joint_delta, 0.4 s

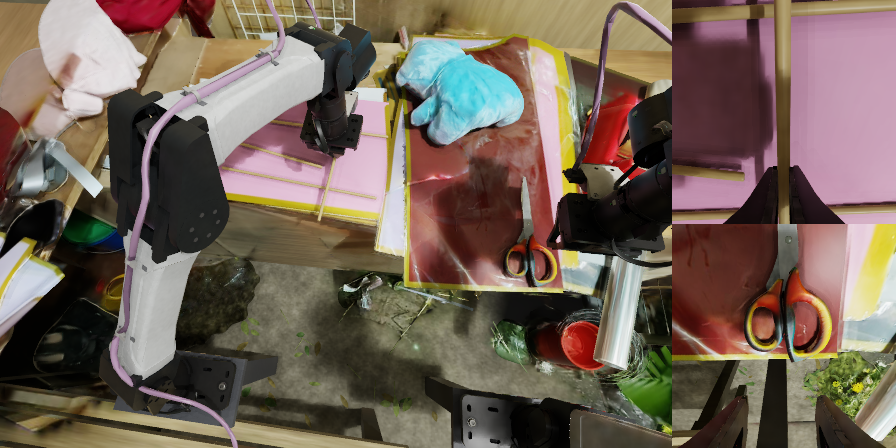R joints -7 90 68 -69 0 -4, 263 -311 133, -1 0 -100, -4 -100 0, 33. L joints -27 139 122 -68 -2 -21, 442 61 63, 9 -1 -100, -10 -99 1, 5. Camera 87 -12 585, 36 10 -93, 12 -99 -6

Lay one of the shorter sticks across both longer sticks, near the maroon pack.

R500500500500500500501 L498519516516481484495
